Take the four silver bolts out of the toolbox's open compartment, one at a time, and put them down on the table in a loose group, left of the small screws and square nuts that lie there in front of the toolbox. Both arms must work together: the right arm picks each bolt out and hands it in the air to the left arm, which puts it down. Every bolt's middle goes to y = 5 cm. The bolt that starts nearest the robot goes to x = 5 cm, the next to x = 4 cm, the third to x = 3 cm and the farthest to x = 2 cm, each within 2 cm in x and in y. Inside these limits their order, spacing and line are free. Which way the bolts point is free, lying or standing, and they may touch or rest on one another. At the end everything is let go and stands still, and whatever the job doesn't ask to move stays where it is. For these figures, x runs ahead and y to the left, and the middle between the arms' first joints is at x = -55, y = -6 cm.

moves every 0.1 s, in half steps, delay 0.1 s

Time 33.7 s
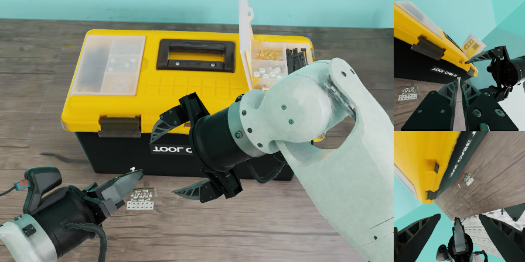C551 R489647354434573519542557429081e569629280 L478652352569517570558430459003e410658234

R565486527493524476500 L461556520508502536497
R565490525493522474500 L463558520508502536497
R567492525491522474500 L461560520506500536497
R565490527491524476500 L463556522508502536497
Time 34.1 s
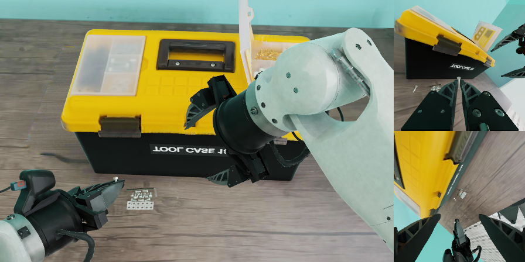C551 R502645358451584524538545419081e571622282 L470664355564531571574450455003e402654237

R565490527493524476500e527430515 L463556522508502536497
R567490525493524474500 L461558522506502536497
R569490527491524472500 L461558522506502536497
R565492527491524474500 L465556524508502536497
